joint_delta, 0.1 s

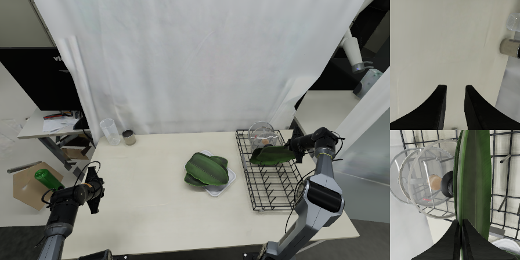R joints -34 107 -98 22 63 54, 431 -478 257, 52 8 -85, -86 4 -52, 2. L joints 12 53 -41 -5 46 -85, 243 346 237, 57 11 -81, 80 14 58, 19. Camera -98 -7 913, 70 -3 -72, -2 -100 3

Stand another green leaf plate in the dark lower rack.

R510528516485474504498 L500500500500500500501
